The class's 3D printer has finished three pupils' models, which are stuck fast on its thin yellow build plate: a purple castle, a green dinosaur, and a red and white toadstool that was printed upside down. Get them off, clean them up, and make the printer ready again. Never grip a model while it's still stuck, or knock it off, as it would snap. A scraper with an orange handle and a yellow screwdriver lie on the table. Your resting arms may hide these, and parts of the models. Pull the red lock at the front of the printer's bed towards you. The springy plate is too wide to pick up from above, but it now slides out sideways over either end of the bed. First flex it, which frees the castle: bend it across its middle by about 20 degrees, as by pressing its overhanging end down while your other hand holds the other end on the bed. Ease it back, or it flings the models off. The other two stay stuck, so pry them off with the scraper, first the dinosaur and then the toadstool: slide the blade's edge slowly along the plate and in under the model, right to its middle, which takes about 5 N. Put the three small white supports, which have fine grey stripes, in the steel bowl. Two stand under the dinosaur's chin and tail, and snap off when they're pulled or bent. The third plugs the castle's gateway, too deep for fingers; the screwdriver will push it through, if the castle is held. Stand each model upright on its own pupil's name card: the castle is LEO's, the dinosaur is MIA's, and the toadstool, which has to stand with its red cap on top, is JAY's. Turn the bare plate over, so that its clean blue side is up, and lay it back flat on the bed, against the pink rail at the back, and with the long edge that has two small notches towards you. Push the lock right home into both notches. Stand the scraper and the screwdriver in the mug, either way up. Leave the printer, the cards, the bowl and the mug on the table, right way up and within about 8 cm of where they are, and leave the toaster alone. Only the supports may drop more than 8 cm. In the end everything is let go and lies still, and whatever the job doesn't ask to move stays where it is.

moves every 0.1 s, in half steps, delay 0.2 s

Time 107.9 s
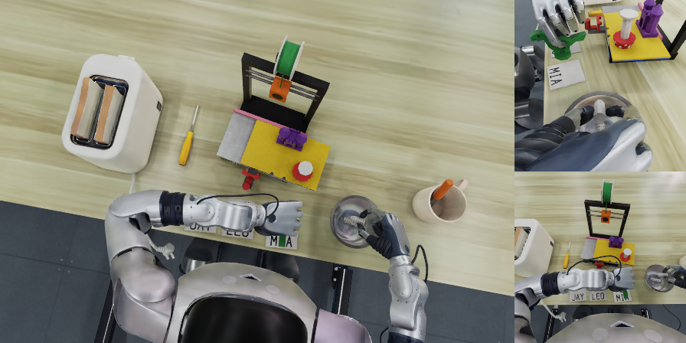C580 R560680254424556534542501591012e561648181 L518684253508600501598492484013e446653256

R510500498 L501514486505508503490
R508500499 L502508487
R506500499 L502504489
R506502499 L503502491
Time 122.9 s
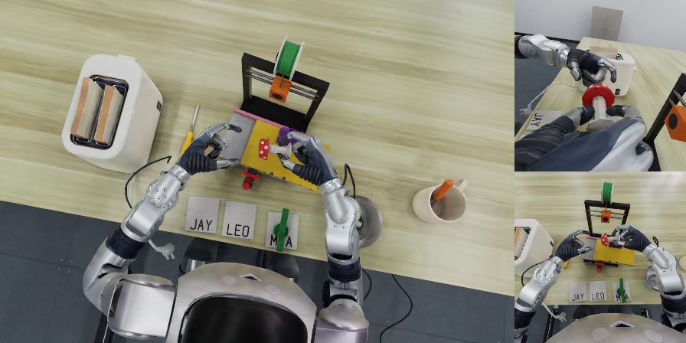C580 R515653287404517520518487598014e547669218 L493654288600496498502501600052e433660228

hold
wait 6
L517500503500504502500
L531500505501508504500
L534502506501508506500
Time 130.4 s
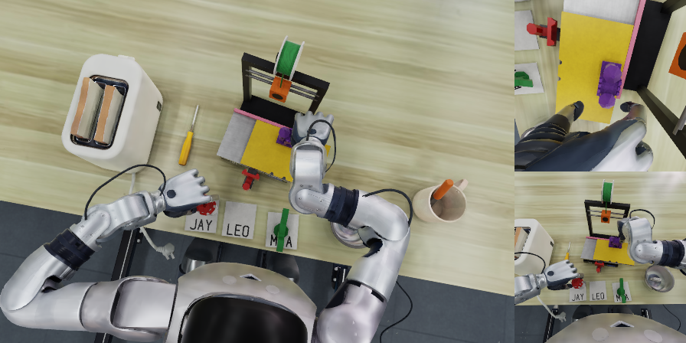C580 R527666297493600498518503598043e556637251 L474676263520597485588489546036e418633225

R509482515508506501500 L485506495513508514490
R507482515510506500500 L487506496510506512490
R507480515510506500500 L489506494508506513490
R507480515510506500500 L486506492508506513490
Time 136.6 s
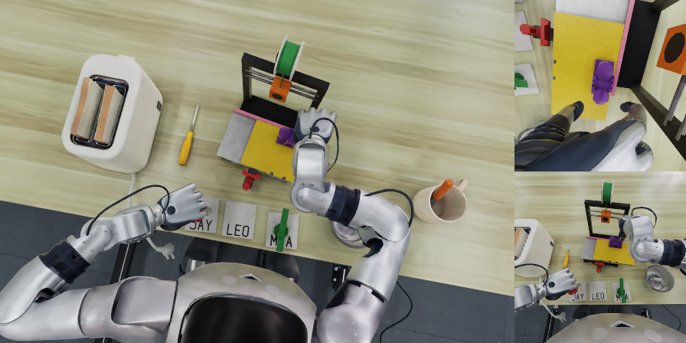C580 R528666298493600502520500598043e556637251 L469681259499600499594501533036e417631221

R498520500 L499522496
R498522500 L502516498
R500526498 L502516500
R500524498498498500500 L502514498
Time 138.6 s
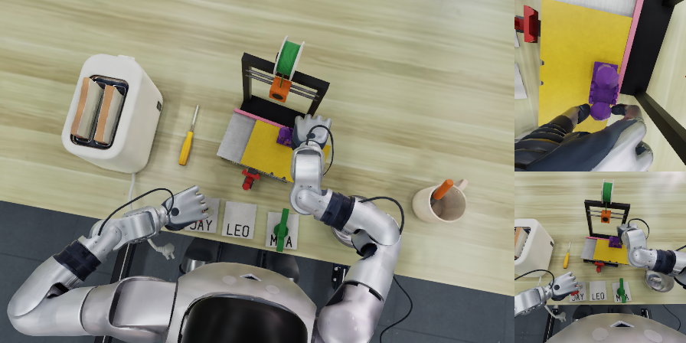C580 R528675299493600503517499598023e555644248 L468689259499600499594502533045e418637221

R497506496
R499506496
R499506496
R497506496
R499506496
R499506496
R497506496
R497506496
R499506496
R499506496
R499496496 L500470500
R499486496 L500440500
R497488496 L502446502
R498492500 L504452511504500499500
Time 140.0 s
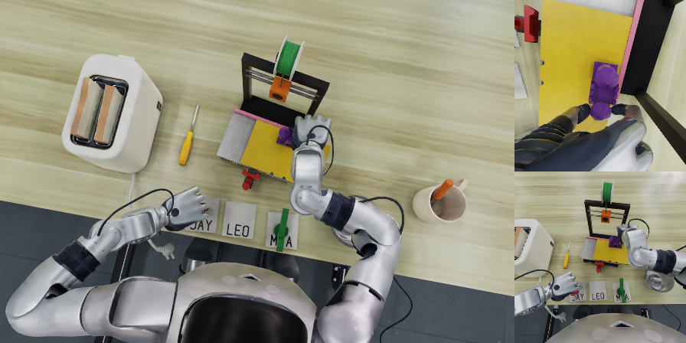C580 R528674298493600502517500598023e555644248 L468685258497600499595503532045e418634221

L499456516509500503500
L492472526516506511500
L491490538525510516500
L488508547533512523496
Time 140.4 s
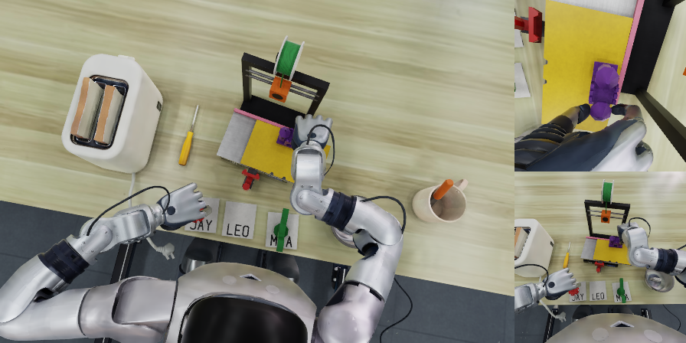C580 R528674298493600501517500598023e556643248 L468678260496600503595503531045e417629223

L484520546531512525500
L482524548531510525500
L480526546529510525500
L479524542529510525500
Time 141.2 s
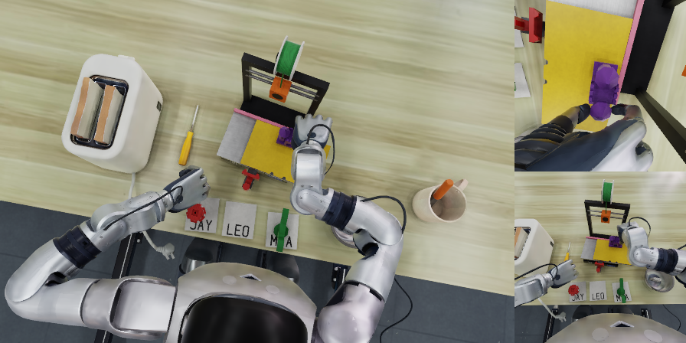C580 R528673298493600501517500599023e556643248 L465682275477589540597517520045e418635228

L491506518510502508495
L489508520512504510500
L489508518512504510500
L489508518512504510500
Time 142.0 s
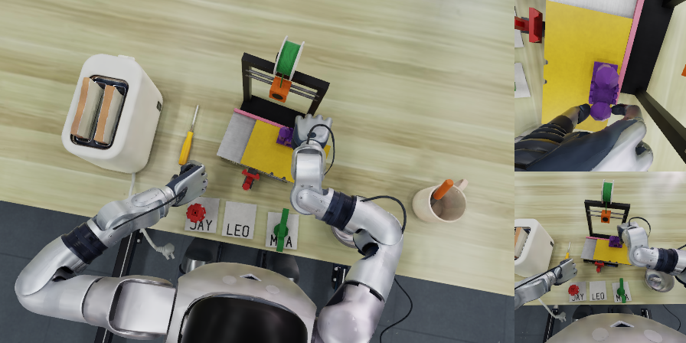C580 R528673298493600501517500599023e556643248 L464684280471581552596523517040e419638229

L495500505
L495500505
L493500505
L493500505
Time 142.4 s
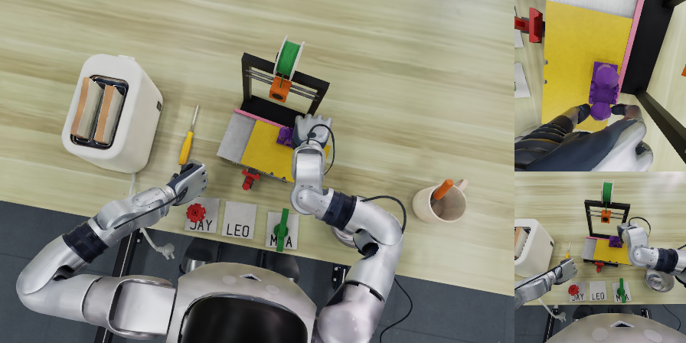C580 R528673298493600501517500599023e556643248 L464684280471580552596524517040e419638229

L495500505
L495500505
L495500505
L495500505
L493500505
L494498503
L496498503
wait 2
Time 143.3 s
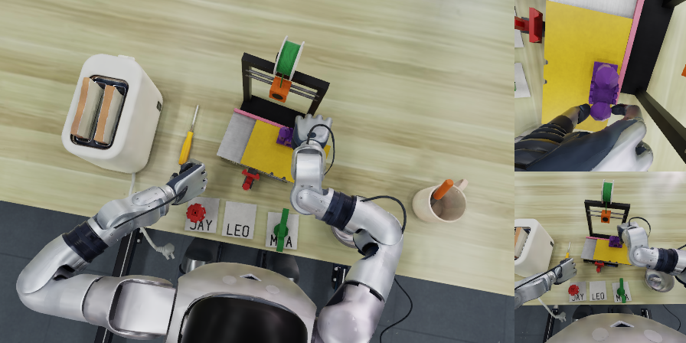C580 R528673298493600501517500599023e556643248 L463684281470580552596524517040e420639231

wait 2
L491508528
L486520555
L481530573
L483530542
L481534540496498503500
L484532546
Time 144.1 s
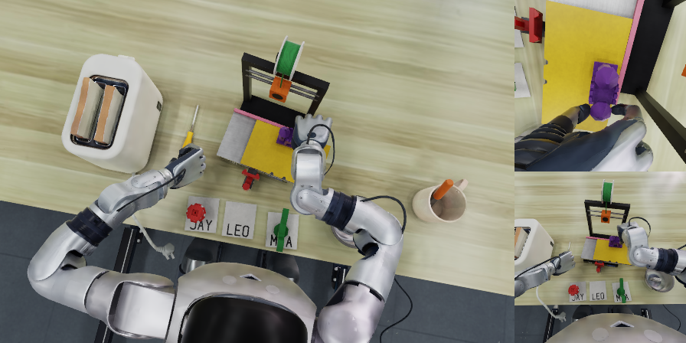C580 R528673298493600501517500599023e556643248 L461687291471580553596524517040e422642236

L483532554
L486526535
L491530516e508496521
L497530507e505496515
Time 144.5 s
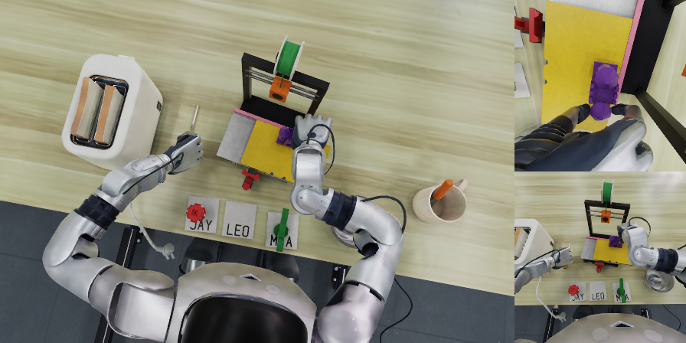C580 R528673298493600501517500599023e556643248 L459692299470580552595524518040e425644240

L498532502
L500526502
L503518504
L501514506
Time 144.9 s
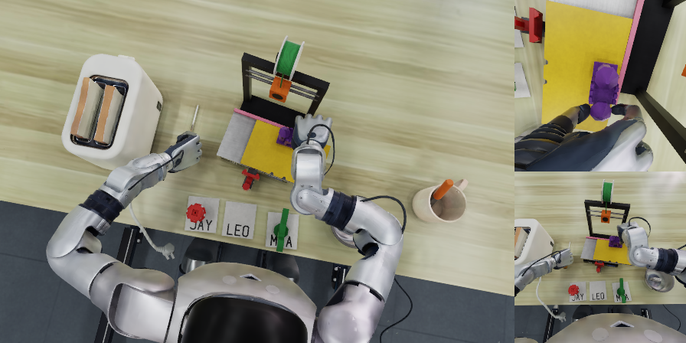C580 R528673298493600501517500599023e556643248 L458698299470580552595525517040e426645242

L503514506e502492514
L503510506e503488516
L502506502
L502506498
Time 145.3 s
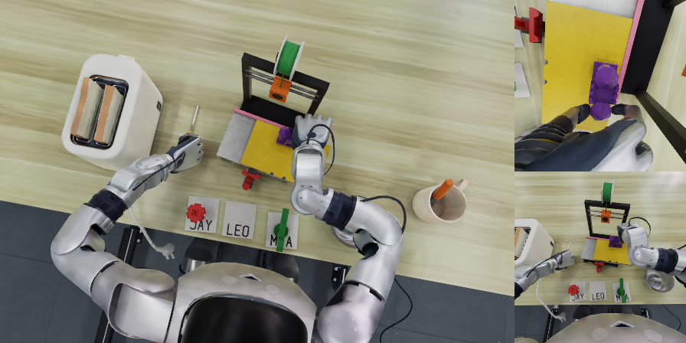C580 R528673298493600501517500599023e556643248 L458700300470579553595525517040e427645243

L502504498
L502504498
L502510498498498498488
L502514498498498500488
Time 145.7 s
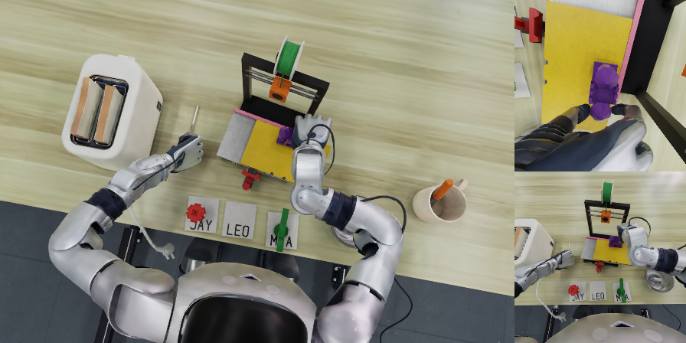C580 R528673298493600501517500599023e556643248 L458700300470579554595524517040e427644244

L498510500498498500471
L496506501498498502475
L500504500498500500485
L500502500498500500485
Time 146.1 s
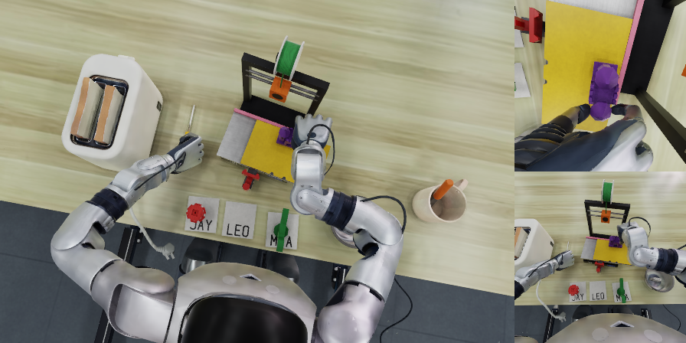C580 R528673298493600501517500599023e556643248 L459701300470580553595524518019e427645244

L500502500498500500485
hold
hold
hold
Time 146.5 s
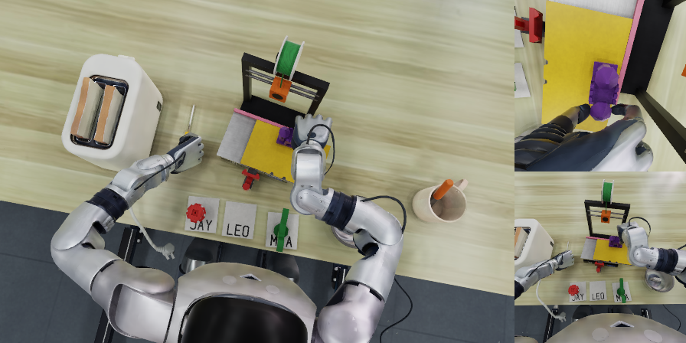C580 R528673298493600501517500599023e556643248 L459701300470580552595524518019e427645244

hold
hold
L500472500
L500442500
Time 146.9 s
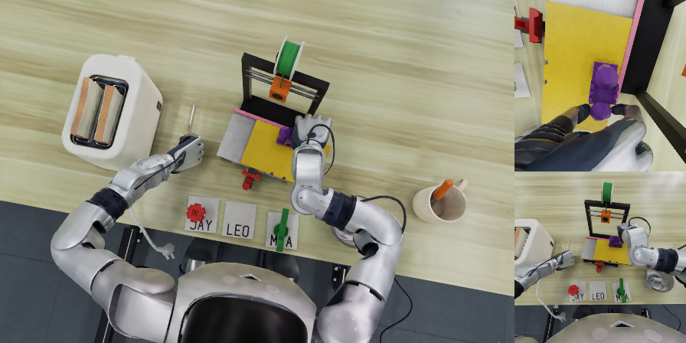C580 R528673298493600501517500599023e556643248 L459701300470580552595524517019e427644244

L508446501
L527442491502502487490
L537438477499504482490
L529448481499504484490
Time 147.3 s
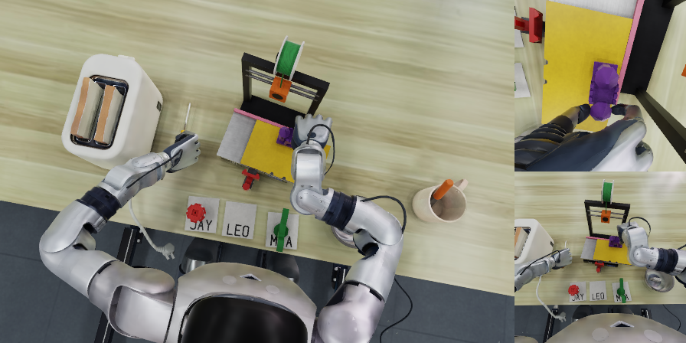C580 R528673298493600501517500599023e556643248 L458695299469581550595525518019e424640243

L540456473496506480490
L546460461495506474490
L549456455495506472490
L555456454494506469490
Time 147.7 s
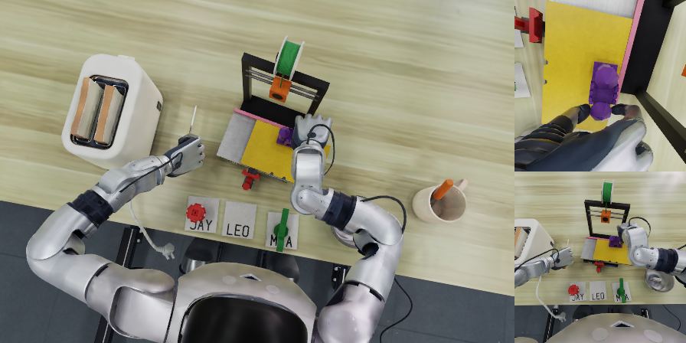C580 R528673298493600501517500599023e556643248 L463688293479585548598516514019e422636241

L559456453494506469490
L555460454495506470490
L556462451494506469490e494484489
L558468447494508469490e494490489
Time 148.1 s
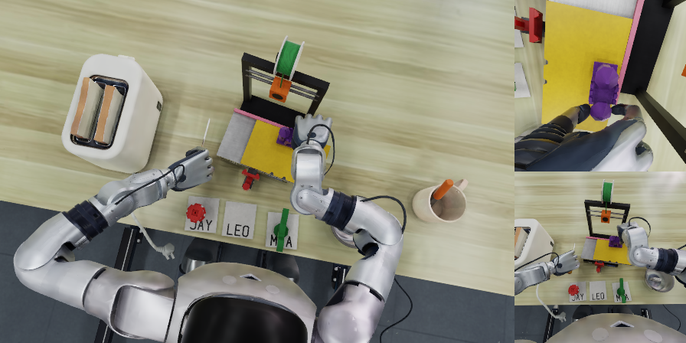C580 R528673298493600501517500599023e556643248 L472682284495590543599501511019e420634238

L556474447493508471490
L555484443493506471490
L558486441492506469490
L556488441492508469490
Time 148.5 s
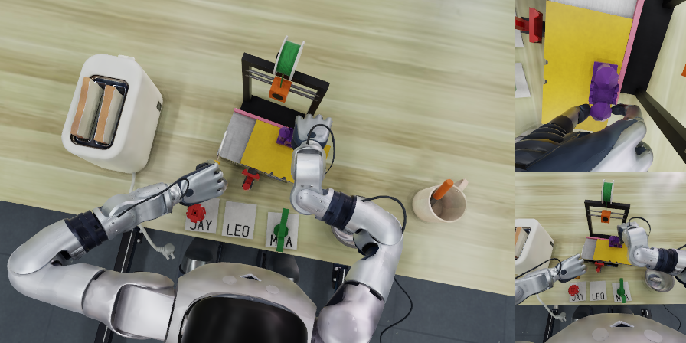C580 R528673298493600501517500599023e556643248 L480679275510591539599485508019e420634236

R474500490502500502490 L556488441493508471490
R454498482507500503490 L553492444493508473490
R447500479508500501490 L549492446493508475490
R462502482506502501490 L537494459496506480490
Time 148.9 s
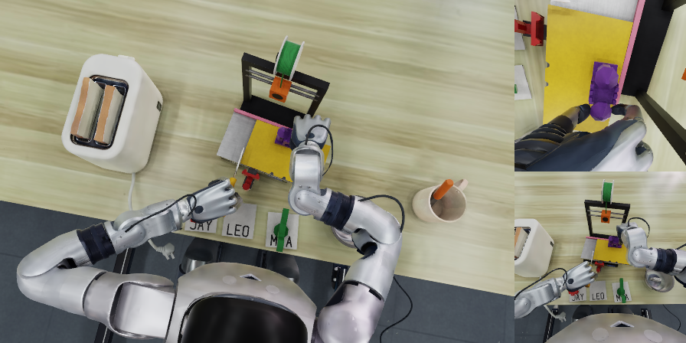C580 R524673297491600503517499599023e554643249 L490678265527590533595469506019e420639233

R469504485 L524494473498504488490
R473504487504502501490 L512492486501502494490
R476506488e477520498 L506492489
R482506491e482524493 L506492491
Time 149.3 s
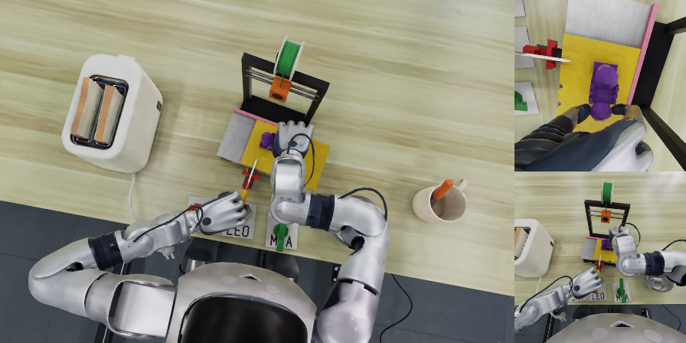C580 R517673295490599506517495598023e549644251 L494678261534589531593463505019e421643231

R487504494504502499490 L506494491
R489500496 L507494493
R491504496 L507494493
R495514495e494526487 L507492493
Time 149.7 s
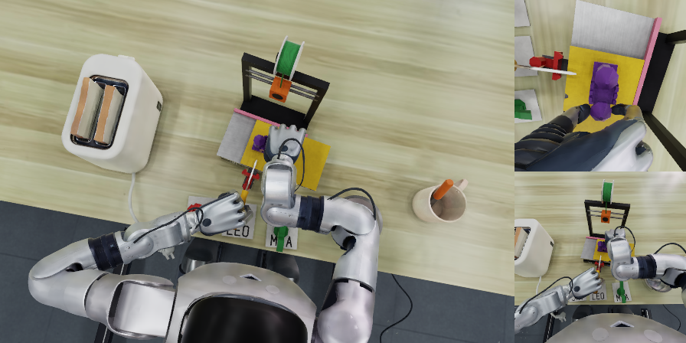C580 R514673294490599509518493598023e546647251 L494678261534589532593463505018e421643231

R497516496e494534481 L507492493
R500512498 L507492493
R500504502 L507492493
R500504498 L507492493
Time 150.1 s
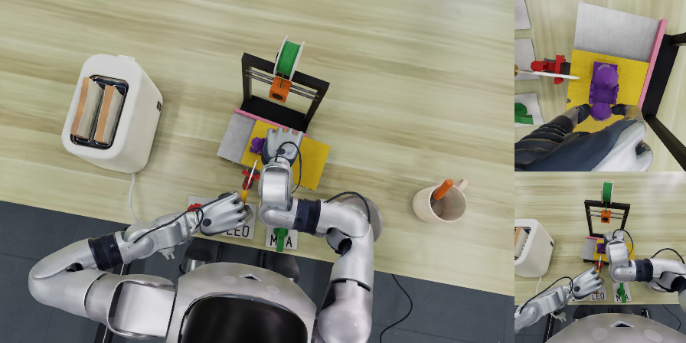C580 R513675293490599508518493598023e544649250 L494678261533589532593463505018e421643231

R498506498 L505494493
R497506496 L503498495
R497506496
R497506496
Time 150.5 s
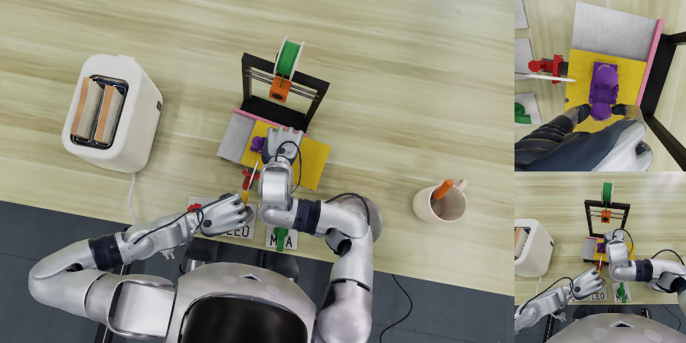C580 R514674293491599509518493598023e544650249 L494678260535588532592462504018e421643231

R499506496
R499506496
R497506496
R497506496
R497506496
R497506496
R497506496
R499506496
R499504496
R499504496
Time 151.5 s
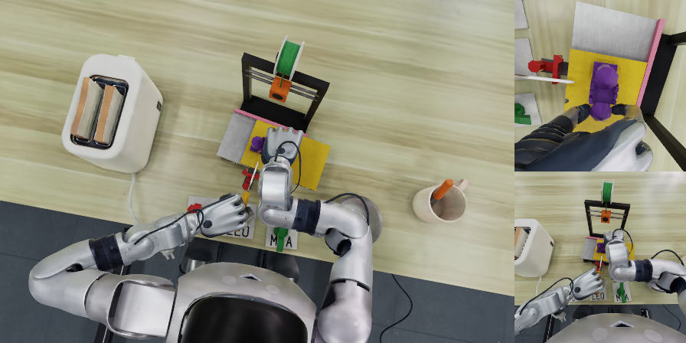C580 R513675293490599509518493598023e544650249 L495678260535588532592462504018e422643231

R499504496
R500504498
R500504498
R500504498
R500504498
R500504498
R499504496
R500502498 L508502511
R500500500 L516506521498500502490
L515508528
Re496514491 L511510525
Re496516491 L506508523
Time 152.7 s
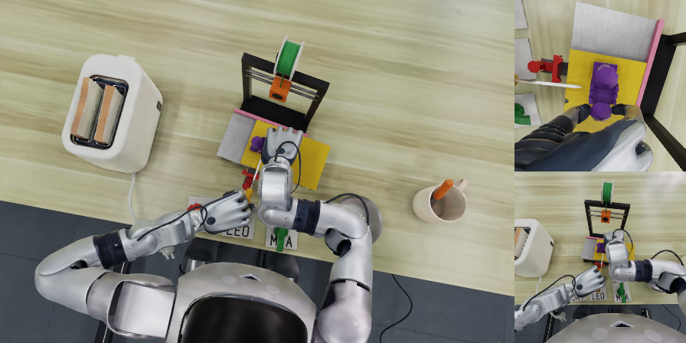C580 R513675293490599509518493598023e544651249 L497678263536588532592461503018e423645233

L504506524
L504504522
L504504520
L504502522
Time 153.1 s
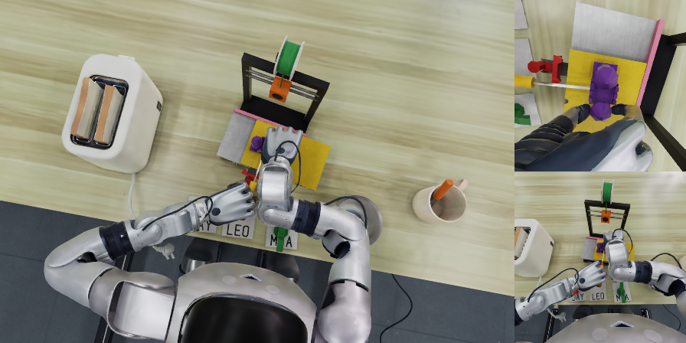C580 R513675293491599509518493598023e544652248 L498679267535588531593462504018e425647236

L505500526
L503498530
R496500499e497512492 L504498532502494500490
Re497512492 L505498528
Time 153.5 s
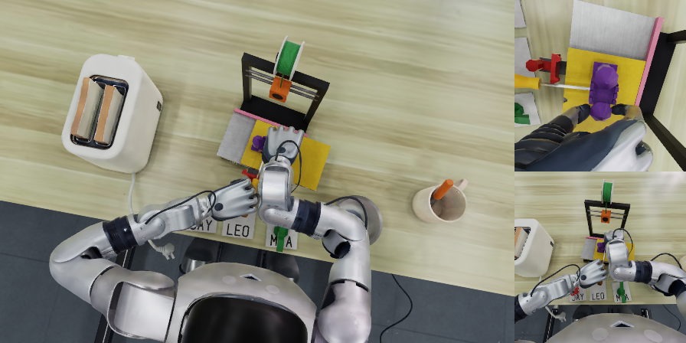C580 R514675294491599509519493598023e544652248 L500679269535589530593463503018e426648238

L504498524
L501500518
L500498510
L495496493
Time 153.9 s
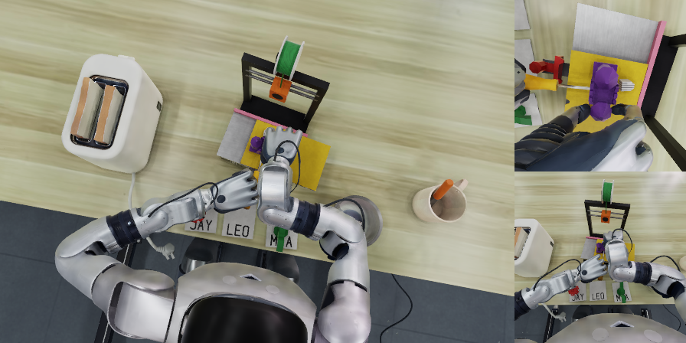C580 R513675293490599508518494598023e543654247 L500679272534589531593463504018e427649239

L490494477
L488492466
L488492468
L492490479
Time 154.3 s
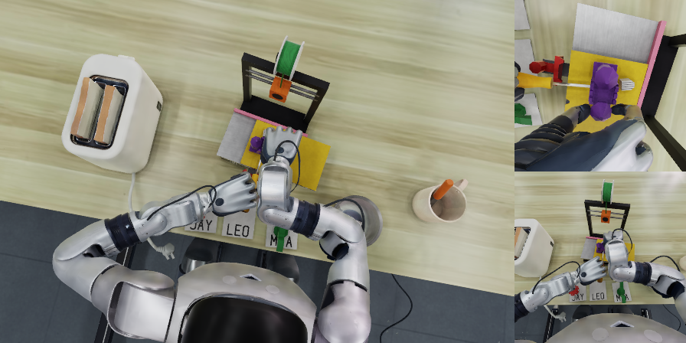C580 R513675293490599508518494598023e543654247 L499680268535589529592462506018e426648237

L494490487
L494492487
L494494487
L494492487
